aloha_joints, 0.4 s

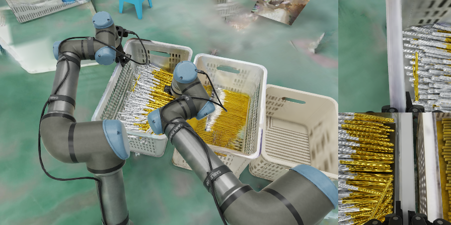R joints -50 -108 -84 -59 80 44, 645 34 286, 38 7 -92, -7 -99 -10, 9. L joints -74 -125 -56 -77 84 19, 805 339 274, 24 -6 -97, -8 -100 4, 9. Camera -2 -7 1143, 54 6 -84, 16 -99 3
[-1.298, -2.185, -0.976, -1.347, 1.471, 0.334, 0.10, -0.864, -1.879, -1.463, -1.037, 1.403, 0.767, 0.10]

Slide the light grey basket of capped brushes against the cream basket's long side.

[-1.313, -2.205, -0.946, -1.363, 1.474, 0.327, 0.00, -0.875, -1.874, -1.472, -1.024, 1.403, 0.767, 0.00]
